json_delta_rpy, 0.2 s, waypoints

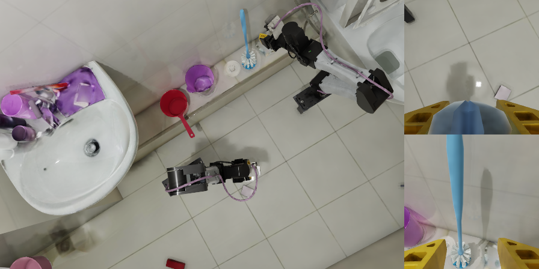R 304 -274 423, 84 21 -49, 25 -97 0, 43. L -123 92 206, -25 -50 -83, -90 44 1, 38. Camera -105 62 1665, 16 8 -98, -53 -83 -16

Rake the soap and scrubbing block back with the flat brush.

{"right": {"rotation": {"roll": 0.0, "pitch": -0.1, "yaw": -0.1}, "grip": 0.47}, "left": {"position": {"x": 41.2, "y": 7.1, "z": 7.8}, "rotation": {"roll": 2.7, "pitch": 0.2, "yaw": 6.8}, "grip": 0.00}}
